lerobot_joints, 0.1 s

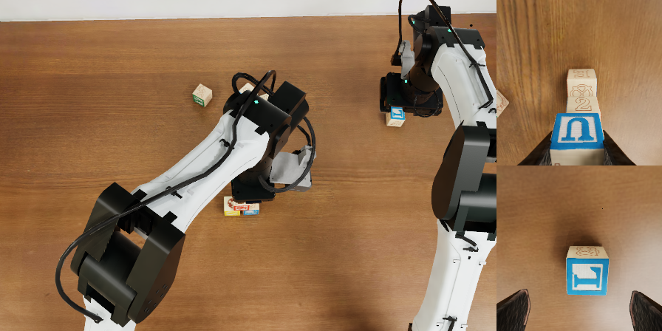R joints -7 134 115 -63 0 0, 485 -298 58, 12 -2 -99, -10 -99 1, 66. L joints -39 119 97 -71 -1 50, 308 11 95, -2 3 -100, -100 -4 1, 30. Camera 18 45 888, 39 -4 -92, -3 -100 3
{"right_j1.pos": -7.1, "right_j2.pos": 133.7, "right_j3.pos": 115.1, "right_j4.pos": -63.2, "right_j5.pos": -0.4, "right_j6.pos": -0.2, "right_grip.pos": 66, "left_j1.pos": -38.7, "left_j2.pos": 118.7, "left_j3.pos": 97.2, "left_j4.pos": -70.6, "left_j5.pos": -1.1, "left_j6.pos": 49.8, "left_grip.pos": 30}

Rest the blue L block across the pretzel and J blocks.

{"right_j1.pos": -7.6, "right_j2.pos": 133.2, "right_j3.pos": 115.1, "right_j4.pos": -63.2, "right_j5.pos": -1.0, "right_j6.pos": -0.9, "right_grip.pos": 66, "left_j1.pos": -39.0, "left_j2.pos": 118.6, "left_j3.pos": 97.5, "left_j4.pos": -70.7, "left_j5.pos": -0.6, "left_j6.pos": 50.3, "left_grip.pos": 19}
